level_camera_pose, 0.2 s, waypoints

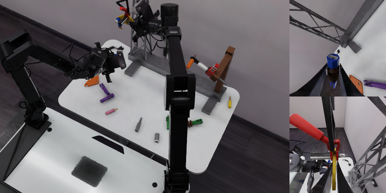R -50 879 959, -81 28 51, 53 0 85, 6. L -136 1067 949, 39 47 79, 25 78 -58, 31. Camera 1233, 0 82 57, 100 0 0
R487720490419528551553500585006 L466767487539547579525578442031

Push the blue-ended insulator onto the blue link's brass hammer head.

R487720490419528551553500585000 L470760491538534586548572450000
